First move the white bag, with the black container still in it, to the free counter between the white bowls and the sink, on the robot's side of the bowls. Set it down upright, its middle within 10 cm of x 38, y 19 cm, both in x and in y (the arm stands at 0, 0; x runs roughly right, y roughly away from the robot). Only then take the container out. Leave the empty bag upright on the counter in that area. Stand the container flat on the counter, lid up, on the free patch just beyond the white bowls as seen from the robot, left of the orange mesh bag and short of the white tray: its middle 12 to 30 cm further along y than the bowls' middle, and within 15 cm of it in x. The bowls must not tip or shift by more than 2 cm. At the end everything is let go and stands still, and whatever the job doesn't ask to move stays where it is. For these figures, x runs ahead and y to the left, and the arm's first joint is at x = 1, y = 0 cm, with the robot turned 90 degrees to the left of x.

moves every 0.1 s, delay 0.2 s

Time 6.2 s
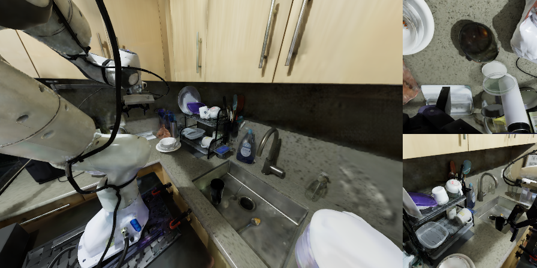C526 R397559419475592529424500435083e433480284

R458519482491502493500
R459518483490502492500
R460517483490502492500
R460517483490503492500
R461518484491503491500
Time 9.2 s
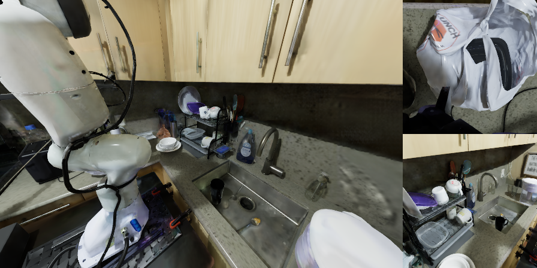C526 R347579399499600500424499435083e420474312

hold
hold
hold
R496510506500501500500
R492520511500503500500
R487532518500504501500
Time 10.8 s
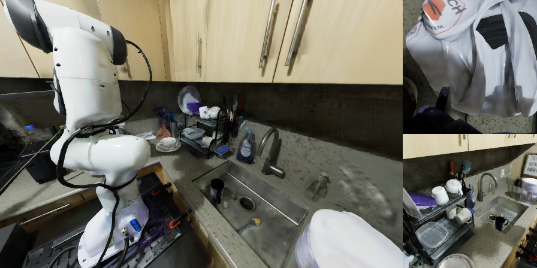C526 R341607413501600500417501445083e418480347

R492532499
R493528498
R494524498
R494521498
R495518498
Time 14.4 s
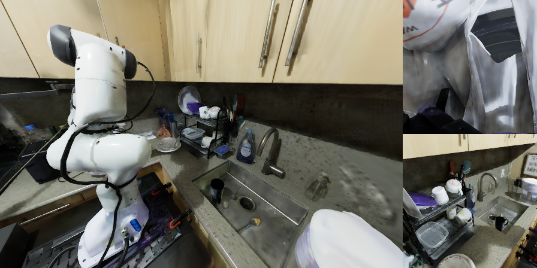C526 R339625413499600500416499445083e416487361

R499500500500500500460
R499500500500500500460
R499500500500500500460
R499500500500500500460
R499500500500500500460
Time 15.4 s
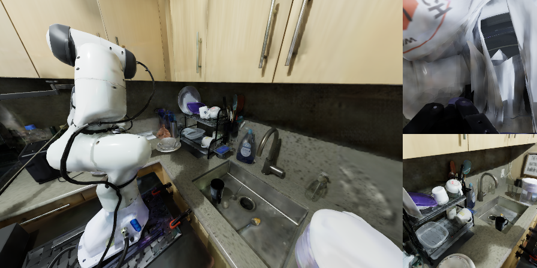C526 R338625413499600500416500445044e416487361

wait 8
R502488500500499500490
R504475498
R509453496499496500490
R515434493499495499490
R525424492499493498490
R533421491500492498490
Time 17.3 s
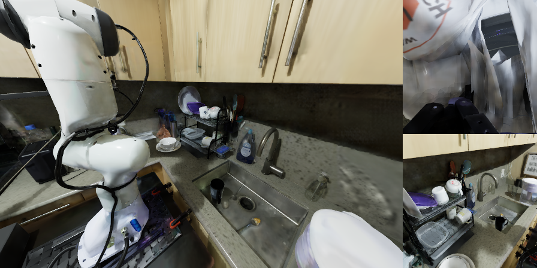C526 R351595413500600501423501437044e420475333

R537490500499492502490
R542492502498491502490
R533492501498493502490
R534492502498493503490
R534492502499492503490
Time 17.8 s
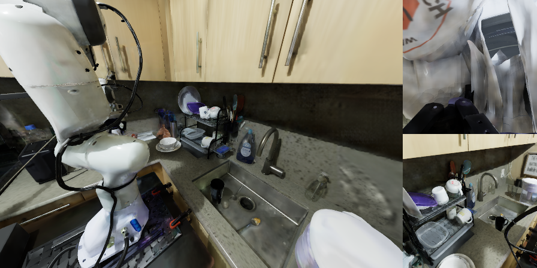C526 R367593416502600501428502431044e420474323

R540492502499491503490
R531492501499493503490
R531492501499493503490
R533492502499492503490
R538492504498491504490
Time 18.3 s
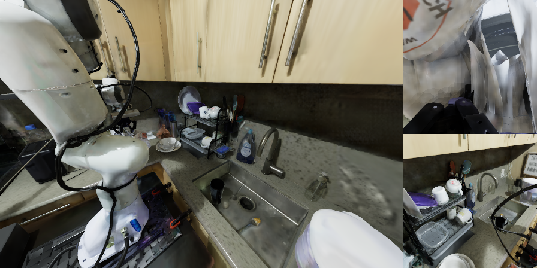C526 R382592418503600501432503426044e421473319

R529493502498493504490
R530493502498493504490
R531494502499492504490
R537494503499491504490
R529494502499492504490
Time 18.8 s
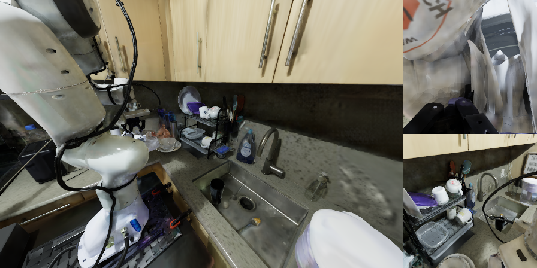C526 R396592421503600500438502422044e422473317

R531495502499492503490
R533496502499491503490
R539497502499490503490
R531497501500492503490
R534498501500492502490
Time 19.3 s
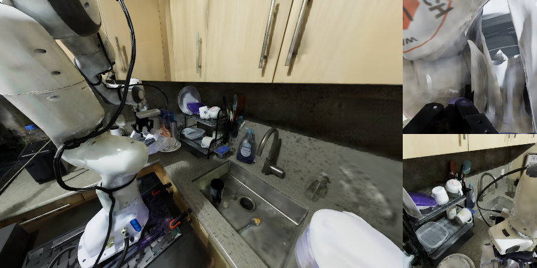C526 R410592422502600500444501417044e424473316

R536499501500490502490
R542500501500489501490
R534500502501491501490
R535501502501491501490
R536502502501490501490
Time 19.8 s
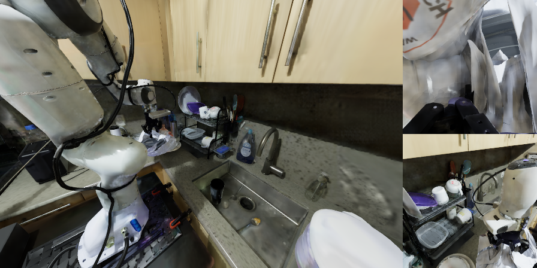C526 R425593422501600499450499413044e426473316

R542504502501488501490
R534503503501490501490
R536505503501490502490
R537506504501490502490
R543508505501489502490
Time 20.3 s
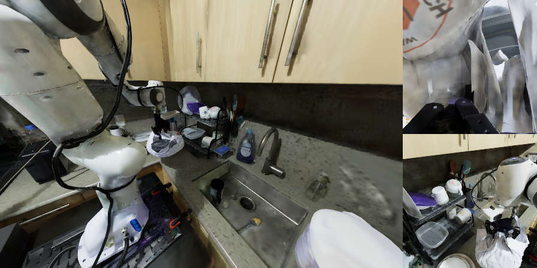C526 R439594421501600499458499409044e427473317

R535508506501491501490
R533516506501491501490
R531523506500490501490
R532529505500490501490
R527538504500492502490
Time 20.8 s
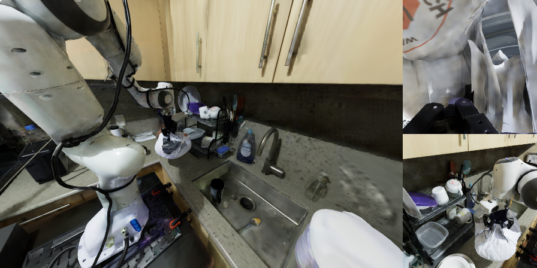C526 R452597421501600500466500406044e430473320

R521545505500494502490
R514544505500495502490
R509542505500495501490
R507536505500495501490
R506531505500496501490
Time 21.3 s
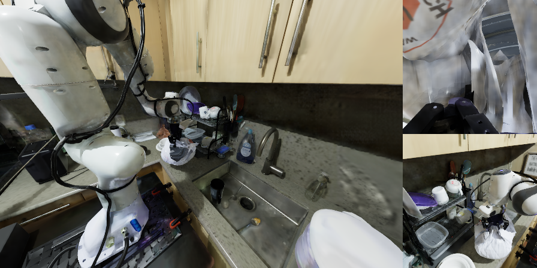C526 R459611421500600499471500404044e435474330

R506526505500497501490
R507519505500497501490
R506516505501497500490
R506514505501497500490
R505513505
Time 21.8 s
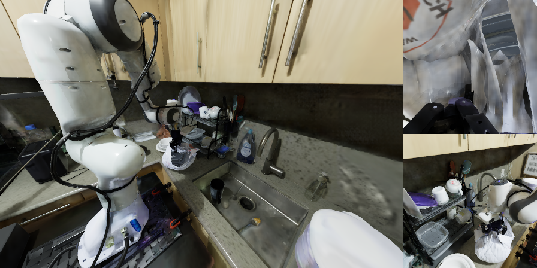C526 R460619421500600499472499404044e438475337

R505514504
R505514504
R505514504
R505511504
R505508504
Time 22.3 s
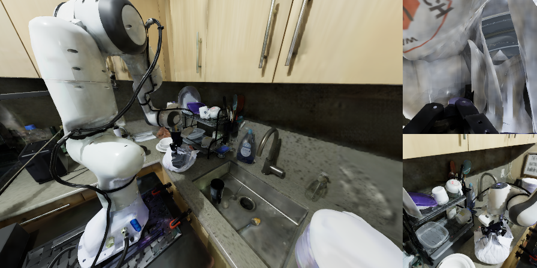C526 R460623421500600500473500404044e439476340

R505505504
R505504504
R504503504
R503502504
R502501504
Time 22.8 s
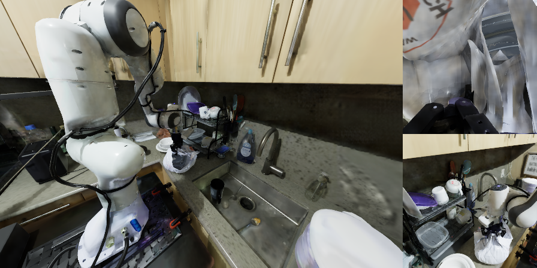C526 R461624421500600500473500404044e440477342

R501500503
R500500502
hold
hold
hold
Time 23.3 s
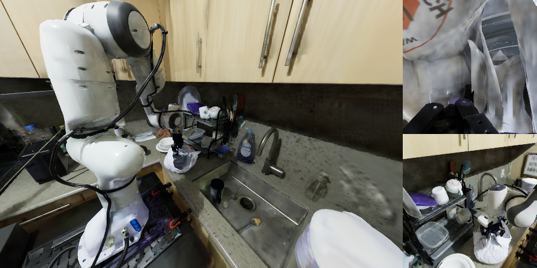C526 R461625422500600500474500403044e440477343

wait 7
R499499499499500500539
R499499499499500500539
R499499499499500500539
R500499499500500500532
R500499499500501500524
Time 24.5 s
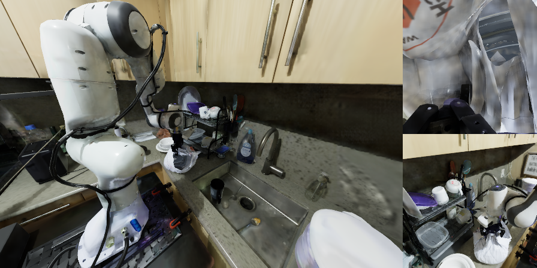C526 R461625422500600500475500403059e440477343

R500499499500501500516
R500499499500501500508
hold
hold
hold
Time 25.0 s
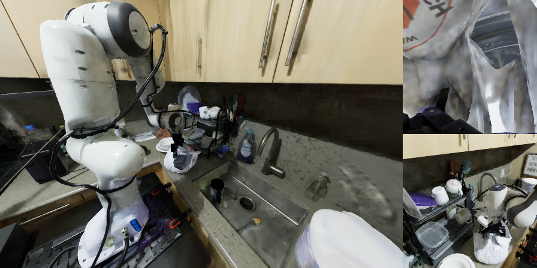C526 R461625422500600500474500403083e440477343

hold
hold
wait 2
R500486500
R500473500
R501456499500502501500
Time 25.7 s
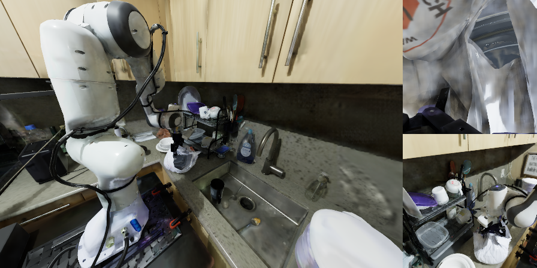C526 R461625422500600499474499403083e440476341

R501443497500505501500
R502448494500512503500
R503457492500519504500
R506470488500524506500
R508479487499526506500
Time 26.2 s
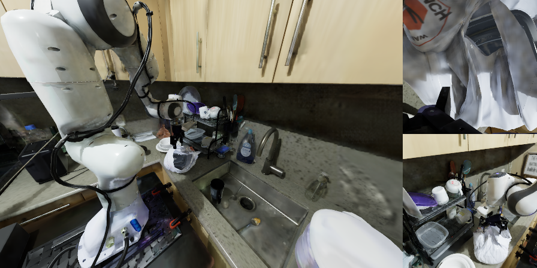C526 R462608421499600498465498406083e436474331

R508488488499527507500
R507492491499528507500
R506496492499528507495
R505498493499528507495
R505499493499528506495
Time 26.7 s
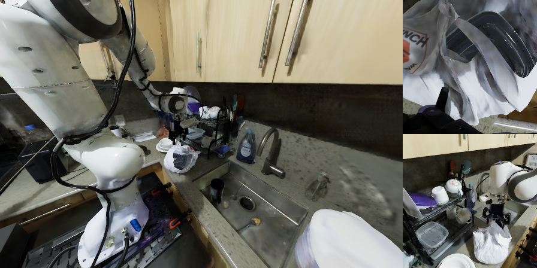C526 R465602416491600498436492424081e434473324

R506499493499528506500
R506500492499528506500
R506500491499528506500
R506501490499528506495
R506501489499528506495
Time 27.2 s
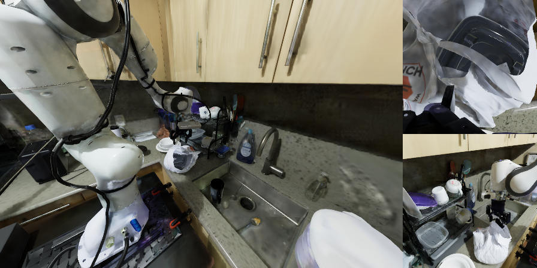C526 R467601413484599499414485451076e434473322

R506502488499528506495
R506502488500528506500
R506502488500528506500
R506501487500529506500
R506501488499529506495
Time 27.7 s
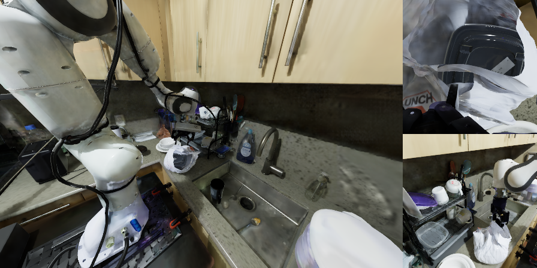C526 R470601410477597504404478483069e434473321

R507501488499529506495
R507501488499528505494
R507502488499528505500
R506502488499527505500
R506502489500526505500
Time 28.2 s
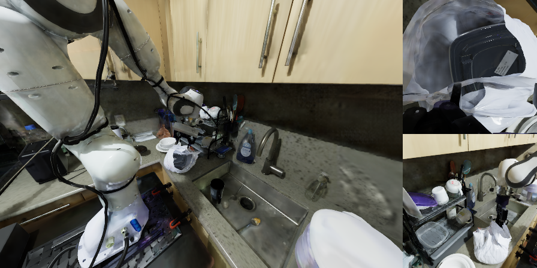C526 R472601406472596510406471518062e433473318

R506502491500522503500
R507502491500521503500
R508502491500522503500
R508503492501520502500
R507503494501514501500
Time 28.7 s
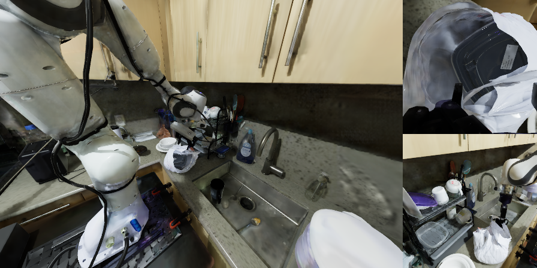C526 R474600403470594515416466543062e431473316

R505503496501509499500
R504503498501505498500
R504503499502504498500
R504504499502503498500
R504504499502503498500
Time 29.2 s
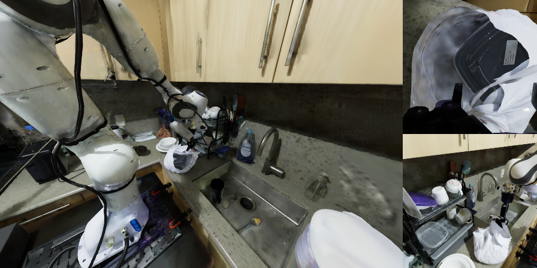C526 R474600402469594517421465551062e430473315

R503504499
R502502499
hold
hold
hold
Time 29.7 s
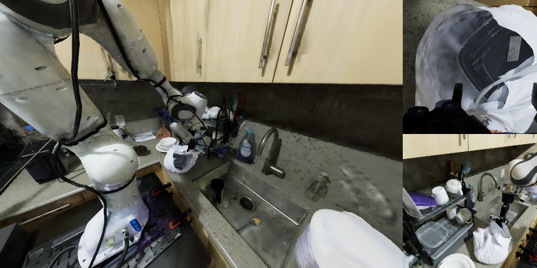C526 R475601402471594520423465553062e430473314

hold
hold
hold
R499513501500502501500
R499525501500505501500
R498539502500508502500
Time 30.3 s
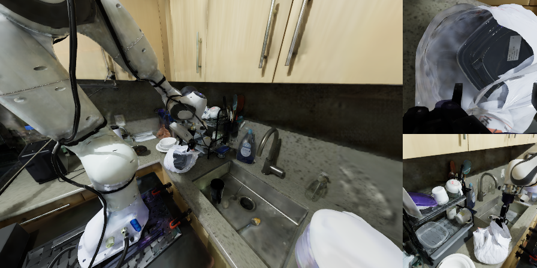C526 R475601402472594520423465553062e430473315

R497550502500510502500
R496556504500511502500
R497544504499507502500
R496544505499505502500
R497543508499505502500
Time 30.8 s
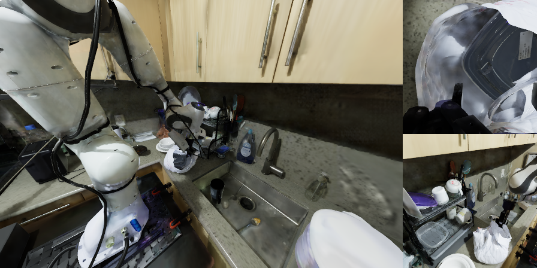C526 R474615402473593527431462562062e435473322

R497540508500504502500
R497540509
R498537511500500502500
R499534513
R501527513
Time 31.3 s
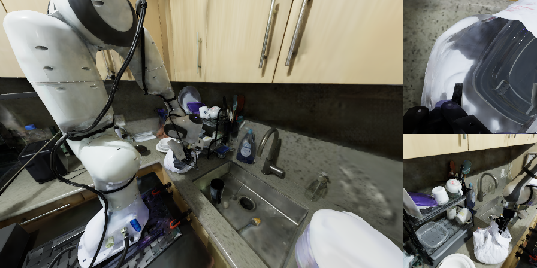C526 R472627402473592530436460566062e442475333

R501524513504498505494
R501521513508498509494
R501516511507499508500
R503514510510499511500
R503512510513499513500
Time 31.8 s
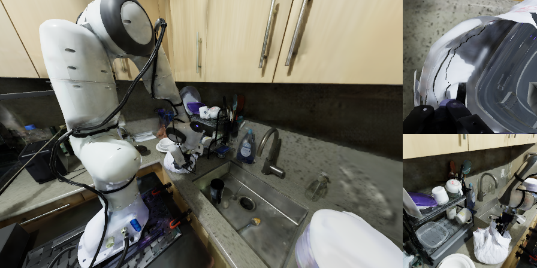C526 R470633404468588534438453563056e447477341

R504509510516499516493
R506509508517499517493
R508509507517500517491
R508510506517500517500
R508511504517500517491
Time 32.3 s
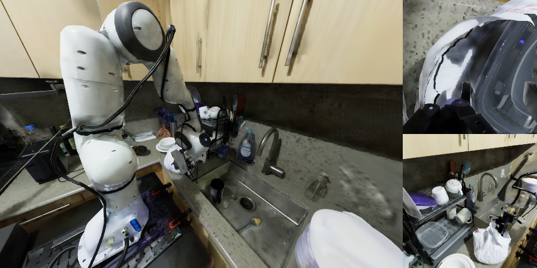C526 R469634405453573549448432552049e456481344

R508511502517499517495
R509512500517499518491
R509513498516499518495
R507513497511498513500
R504514496505497509500
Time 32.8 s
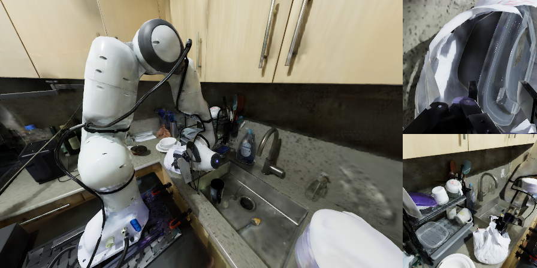C526 R471633406442549564465413535034e469488348

R501511496502495505500
R499508497500495503500
R499506496499495503500
R498506495499495503500
R499506495499497503500
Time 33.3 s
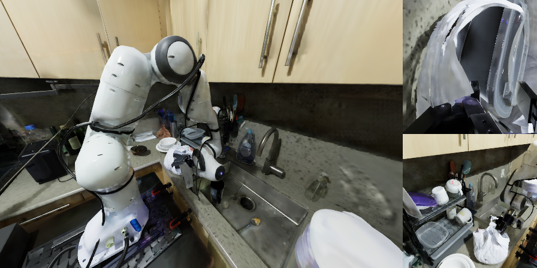C526 R472635407439542567470409530034e477494350

R499506496498498502500
R499504498
R499502499
hold
R500498501
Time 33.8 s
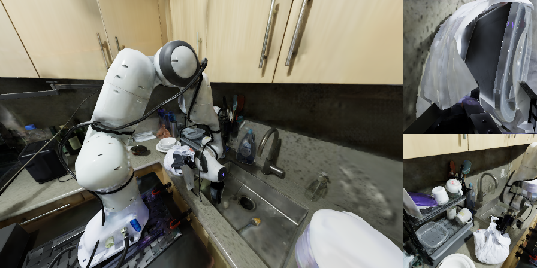C526 R472637405436542565470409529034e478495351

R500498500
R500498500
R500498500
R500498500
R500498500
R500498500
R500498500
R500498500
R500498500
R500498500
R500498500
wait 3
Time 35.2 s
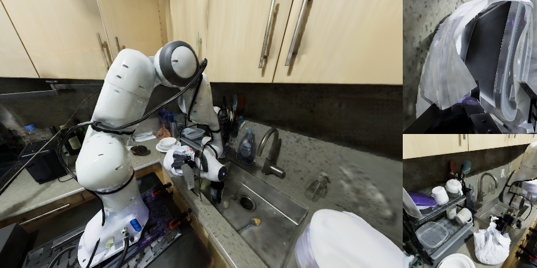C526 R472637406436542564470409530034e478495352

hold
hold
hold
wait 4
R500501500500500500466
R500501500500500500466
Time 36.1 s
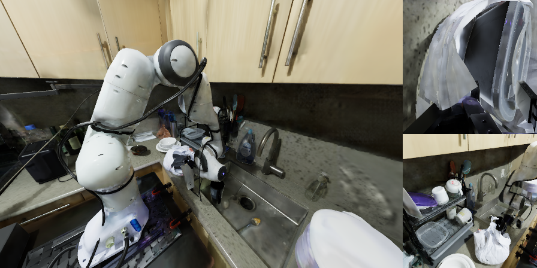C526 R472636405436542564471409530034e477495351

R501501500500500500469
R501501500500500500478
R501501500500500500486
R501501500500500500495
hold
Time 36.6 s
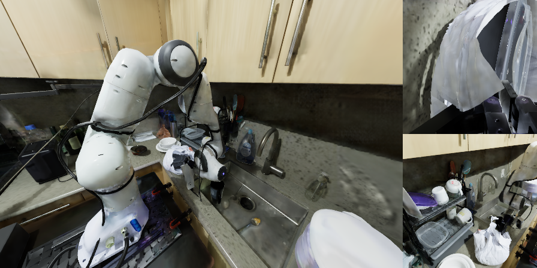C526 R472636405436542564471409530004e478495351

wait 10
R500497500501500501496
R500493500503500503496
R501485499505500505496
R501477498508500508496
R506469496509500509497
R510465493509500509497
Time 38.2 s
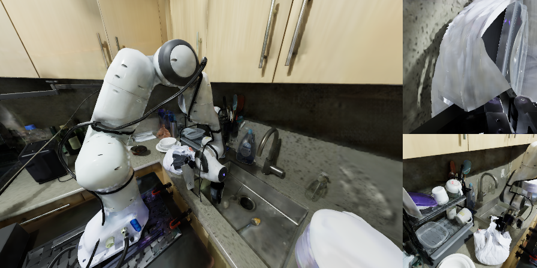C526 R472634405435538566473408528003e478495350

R517463490508499507497
R520461488507499506498
R524458486504499503498
R525455484
R523447485499499499498
